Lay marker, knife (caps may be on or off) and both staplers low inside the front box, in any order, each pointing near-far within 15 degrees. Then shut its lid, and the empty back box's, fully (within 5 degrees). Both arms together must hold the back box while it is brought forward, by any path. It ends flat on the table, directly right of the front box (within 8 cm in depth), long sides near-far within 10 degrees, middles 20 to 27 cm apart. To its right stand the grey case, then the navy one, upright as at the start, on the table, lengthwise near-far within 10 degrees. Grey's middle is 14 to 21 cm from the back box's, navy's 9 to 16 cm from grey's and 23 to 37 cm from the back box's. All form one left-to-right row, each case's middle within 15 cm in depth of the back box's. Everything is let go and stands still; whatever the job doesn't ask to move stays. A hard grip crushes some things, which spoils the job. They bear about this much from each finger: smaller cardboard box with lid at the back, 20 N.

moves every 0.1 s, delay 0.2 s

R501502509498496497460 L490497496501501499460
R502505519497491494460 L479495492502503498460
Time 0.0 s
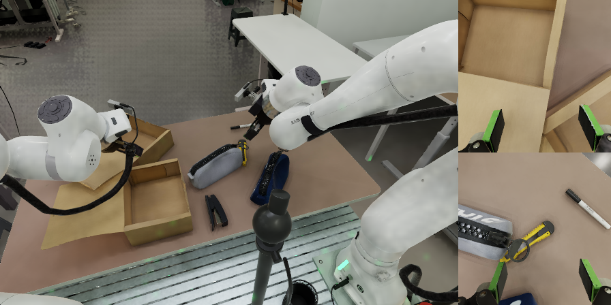C543 R522653440467584543552479583083e606546337 L417650409503585553596511476083e408547271

R504508539493484490460 L459490483503505496460
R504511549491479486468 L449488477504507495460
R504511555489478485478 L443486475504507495469
R503510554490478485488 L445486476504507495479
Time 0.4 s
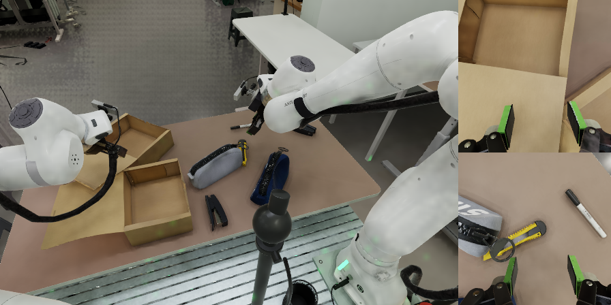C543 R524656450471590532534478591055e602547346 L405647405508583556596509472057e402549264

R504512551490477485500 L447486478505508495489
R505511553490477484500 L446486477505508494500
R504509549491480486500 L445486477504508494500
R504507543493482488500 L444485478504508495500
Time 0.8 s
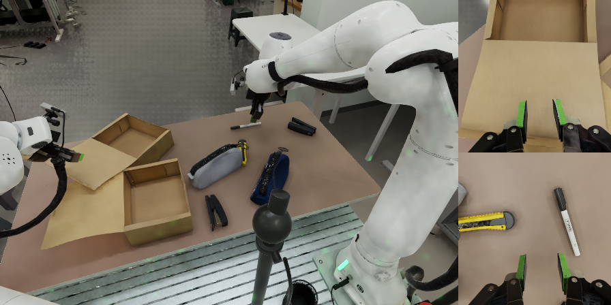C543 R526661471485598511498488599037e587553365 L381641395519578560593505464030e389556248

R503504527495488492500 L450487481504507496500
R502501517497493495500 L457489483504506496500
R501499507499497498500 L473493490502504497500
R501499502 L483495494501503498500
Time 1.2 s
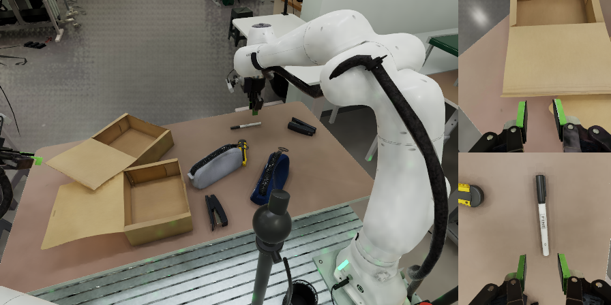C543 R528665486499600501475499597037e576563381 L359636386530572562589501455030e381564238

L496498499
hold
hold
hold
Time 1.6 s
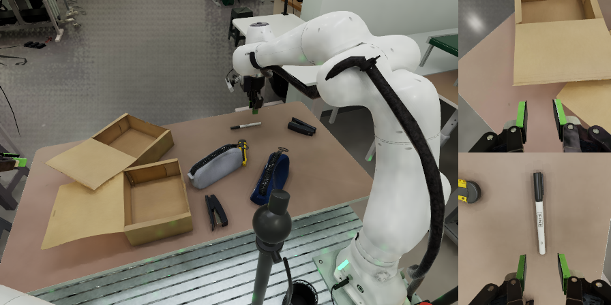C543 R528665487500600500473500596037e575565382 L353634383534571562588500452030e379566236

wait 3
R496505499
R493511498
R486523497
R482531497
R484533497
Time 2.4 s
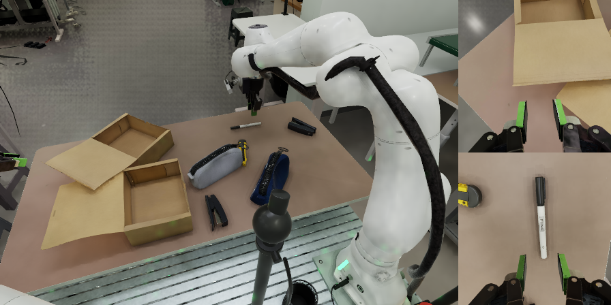C543 R526667486500600500473500596037e574566383 L353634383534570562588500452030e379566236

R489529499
R497521501
R498517501
R499511501
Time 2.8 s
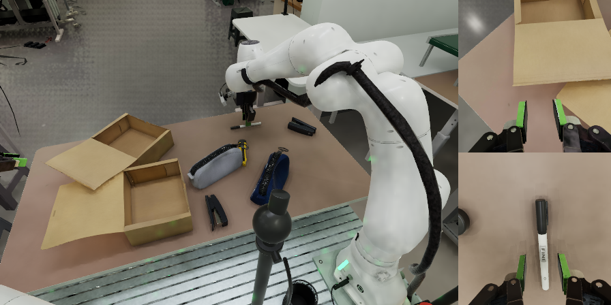C543 R521680485501600500473500596037e571570385 L353634383534570562588500452030e379566236

R499507501
R499503501
hold
hold
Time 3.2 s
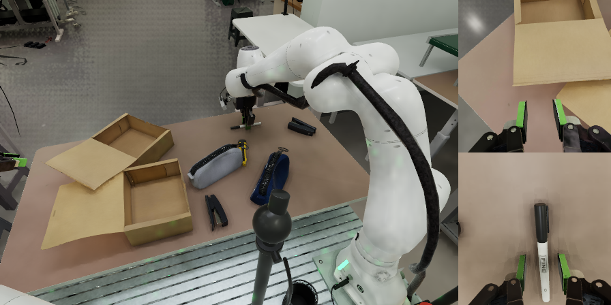C543 R521684485501600500474500596037e570571386 L353634383534570562588500452030e378566236

hold
hold
hold
hold
R500500500500499500463
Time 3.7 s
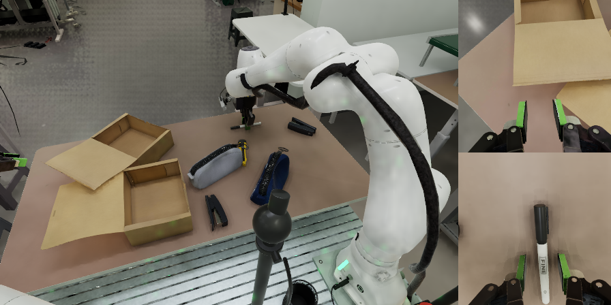C543 R521684485500600500474500596037e570571387 L353634383534570562588500452030e378566236

R500499500500499500463
R500499500500500500466
R500499500500500500476
R500500500500500500486
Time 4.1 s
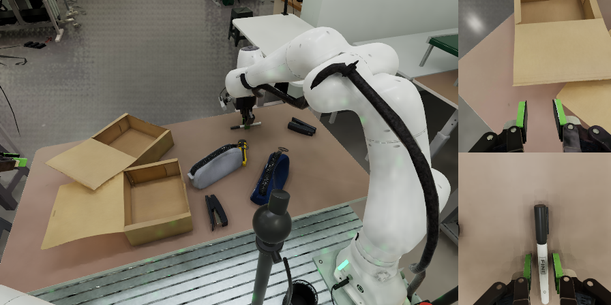C543 R521684485500600500473500596019e570571387 L353634383534570562588500452030e378566236

R500500500500500500489
R500488499499503500489
R500475499498506501489
R495451493495513502490
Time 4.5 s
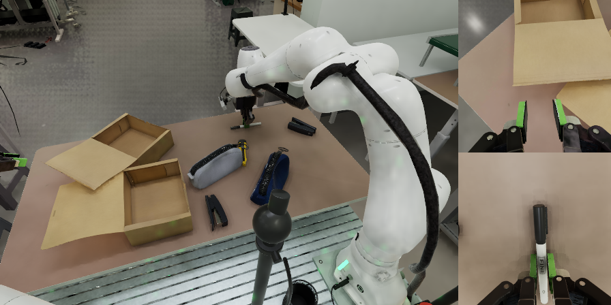C543 R521684485500600500474500596011e570571386 L353634383534570562588500452030e378566236

R491438487493518503490
R479441473493521503490
R471452464493523504490
R462474453493521503490
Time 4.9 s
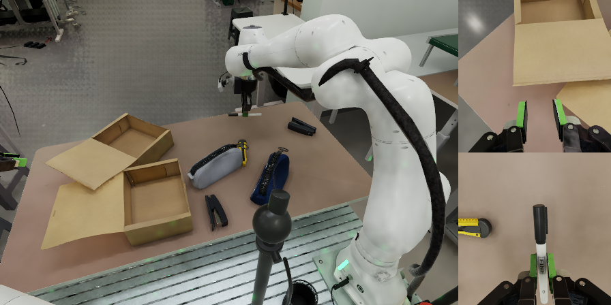C543 R517664481495600493495506600011e573566382 L353634383534570562588500452030e378566236

R460484449493520503490
R459496447494518503490
R458500447496517503490
R459503447496517503490
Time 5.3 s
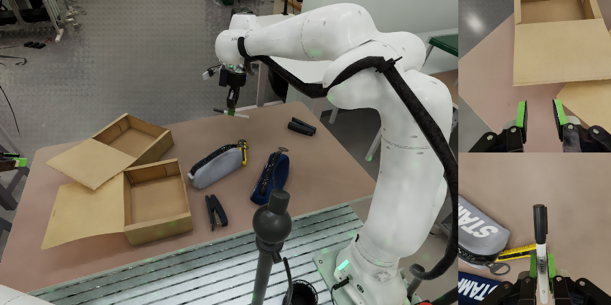C543 R502652462487598486525517595011e575560374 L353634383534570562588500452030e378566236

R458503447495517503490
R458502448495517503490
R458502448495516503490
R458502447496516503490
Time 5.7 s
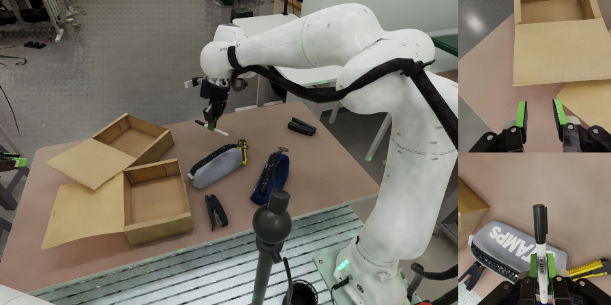C543 R484653440479596482547526585011e575556366 L353634383534570562588500452030e378566236

R458501447496517503490
R459501448496517503490
R458502448495517503490
R458502448495517503490
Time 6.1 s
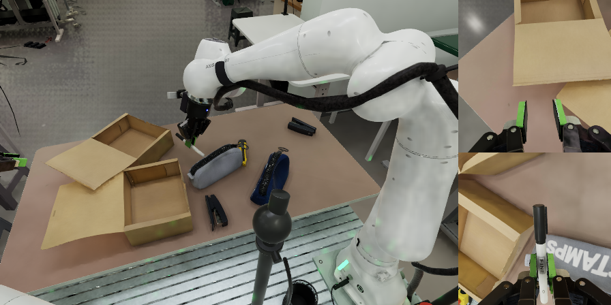C543 R465653417471594482565533569011e574555360 L353634383534570562588500452030e378566236

R458502449495517503490
R457502449495516503490
R457503449496516503490
R461502455496515503490
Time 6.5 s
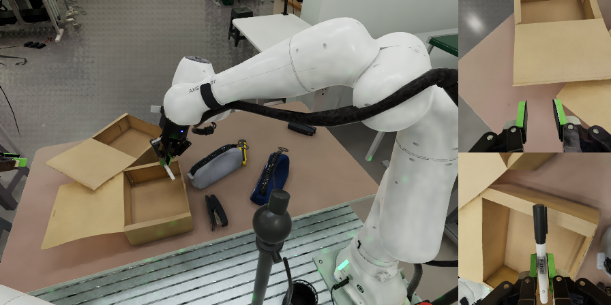C543 R448654395463591482578541548011e571555355 L353634383534570562588500452030e378566236

R466501460497513503490
R478501476498509501490
R486501486499505500490
R495500496
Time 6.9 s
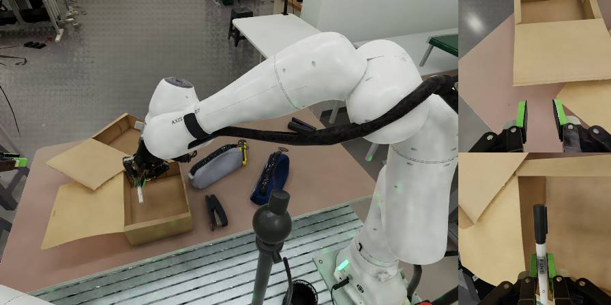C543 R433655376456589485584546529011e566557351 L353634383534570562588500452030e378566236

R498499501
R500499501
hold
hold
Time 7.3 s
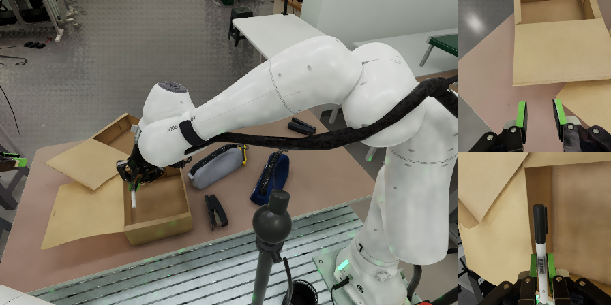C543 R430655374456588486585547526011e564558350 L353634383534570562588500452030e378566236

R499508499
R497517498
R493534497
R490543496
R491542497
R493535499
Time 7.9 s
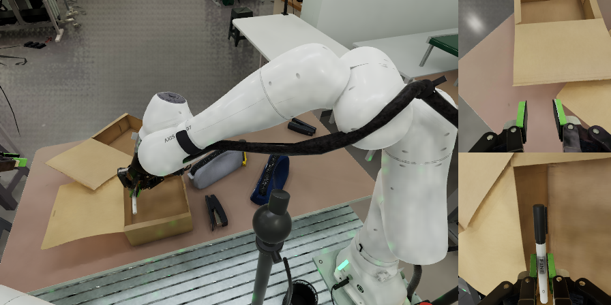C543 R429664373456589486585546526011e560560351 L353634383534570562588500452030e378566236

R497524500
R498520500
R498513499
R498508499
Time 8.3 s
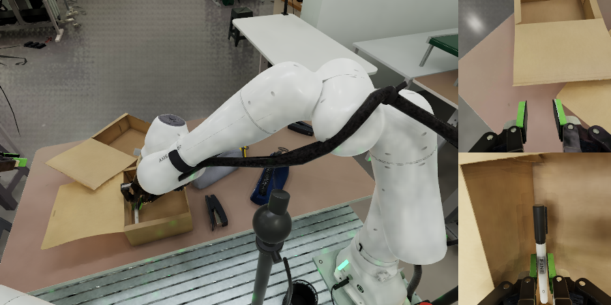C543 R427678373456589486585546526011e553566353 L353634383534570562588500452030e378566236

R499502500
hold
hold
hold
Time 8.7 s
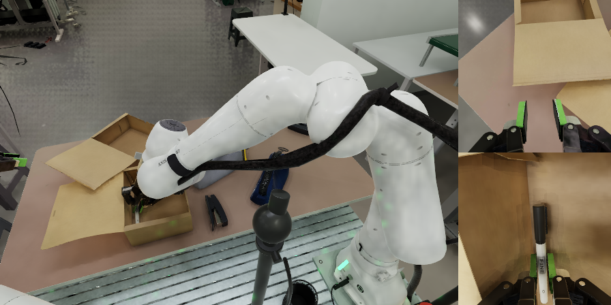C543 R427681372456589486585546526011e552567354 L353634383534570562588500452030e378566236

hold
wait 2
R500499500500501500514
R501498500500501500508
R502496501500500500507
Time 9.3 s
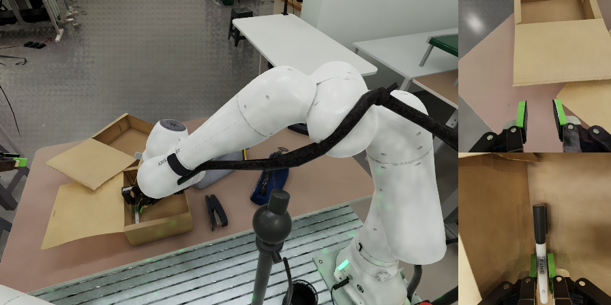C543 R427681373456589486585546526011e552567354 L353634383534570562588500452030e378566236

R504497501
R503486501500501499500
R503475500500502497500
R510455505501503494500
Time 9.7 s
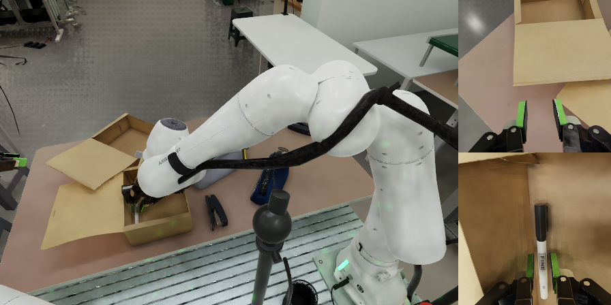C543 R427680373455588486585547525019e553566353 L353634383534570562588500452030e378566236

R517444511502504491500
R532450524502505490500
R542464531501506490500
R550486539501506491500
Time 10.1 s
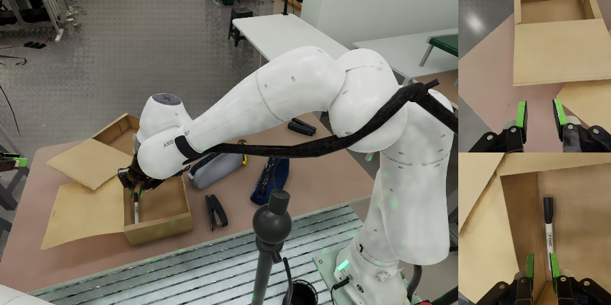C543 R432661376462592489589540522019e561560351 L353634383534570562588500452030e378566236

R552495540502504492500
R554500539502504493500
R554501539501504493500
R554501539501504493500
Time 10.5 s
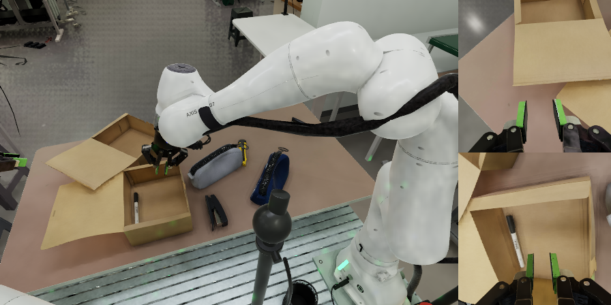C543 R451655392472596493595529516019e572554351 L353634383534570562588500452030e378566236

R553501539501503493500
R552501539502503493500
R553501539501504493500
R553501539501504493500
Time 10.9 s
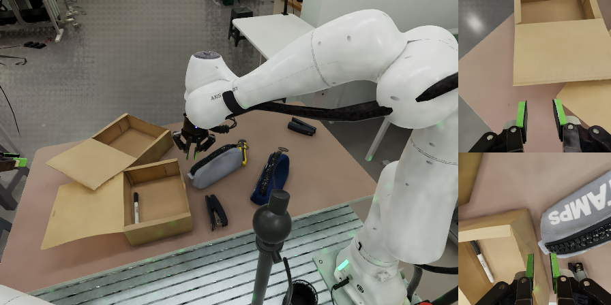C543 R473655409481598496598519511019e581551352 L353634383534570562588500452030e378566236

R553501539501504493500
R552501539501504492500
R553501538501504492500
R547500535501503494500
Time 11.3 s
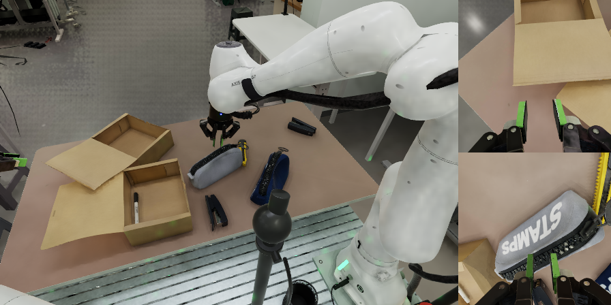C543 R494656426490600498599510505019e586550354 L353634383534570562588500452030e378566236

R541500531501503495500
R527500519501502496500
R517500511501501497500
R506499503
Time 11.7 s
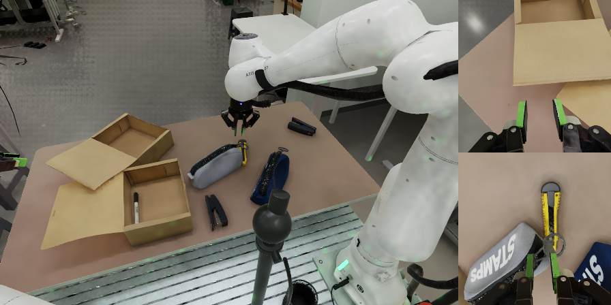C543 R512657440498600500600502500019e589549356 L353634383534570562588500452030e378566236

R504500502
R503499501
R502499500
R502499500
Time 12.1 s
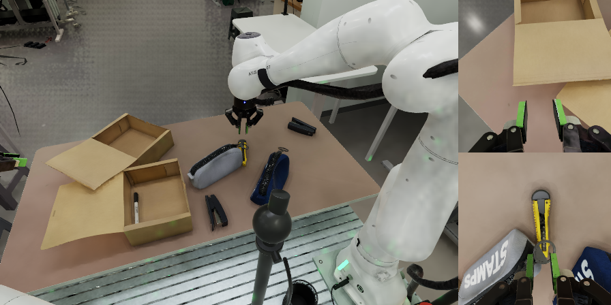C543 R515657441499600500600501500019e589549356 L353634383534570562588500452030e378566236

R502500500
hold
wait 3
R500508503500500500533
R500517506500499500533
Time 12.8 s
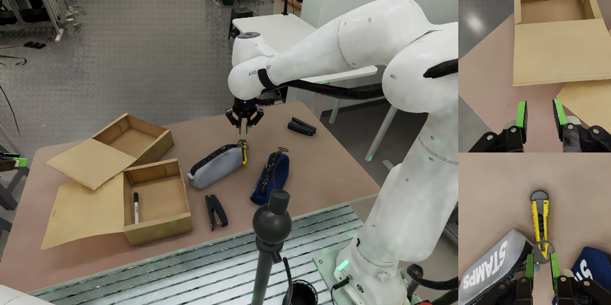C543 R515657442500600500600500500019e589549357 L353634383534570562588500452030e378566236

R499534513500498500530
R498544517499498501521
R498545516500499501511
R498540513500499501500
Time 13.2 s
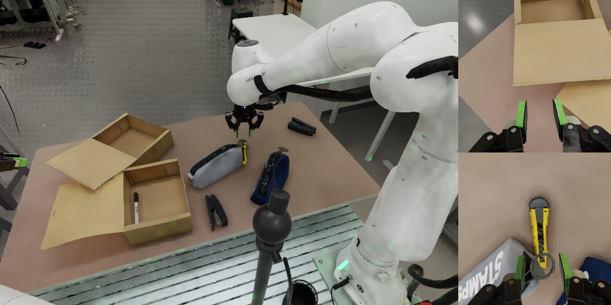C543 R516666444501600500600499501045e585551359 L353634383534570562588500452030e378566236

R497529505
R498523502
R499514501
R499509500
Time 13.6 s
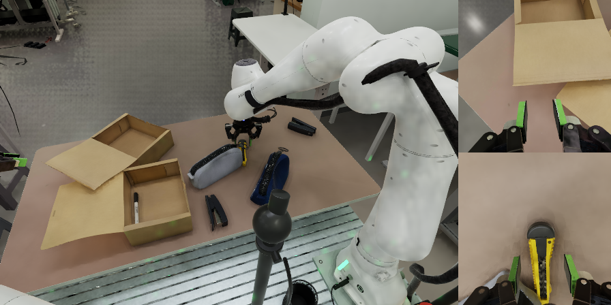C543 R515681449501600500600499502052e577556365 L353634383534570562588500452030e378566236

R499504501
R499502500
hold
hold
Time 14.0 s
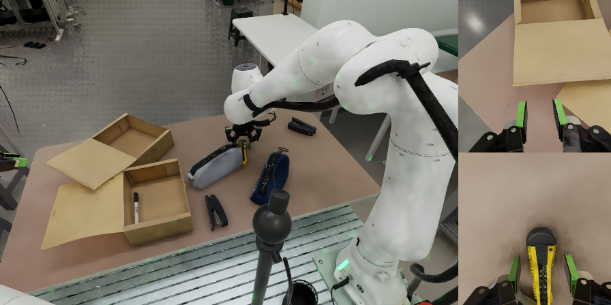C543 R515684449501600500600499502052e575557366 L353634383534570562588500452030e378566236

hold
hold
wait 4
R500500501500500500460
R500500500500500500460
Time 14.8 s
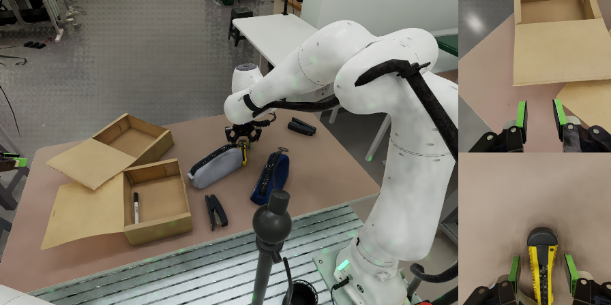C543 R515684448500600500600500502052e575557366 L353634383534570562588500452030e378566236

R500500500500500500460
R500500500500500500462
R500500500500500500469
R500500500500500500469
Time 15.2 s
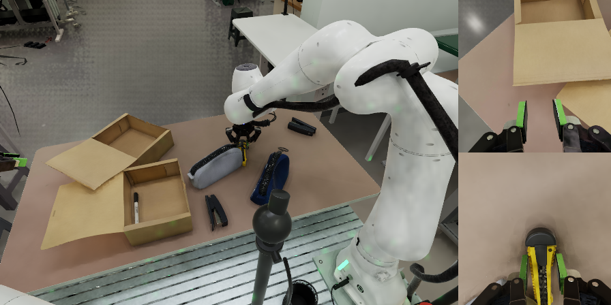C543 R515684449500600500600500502032e575557366 L353634383534570562588500452030e378566236

R507497502500500500469
R514495505
R528486508
R536480509
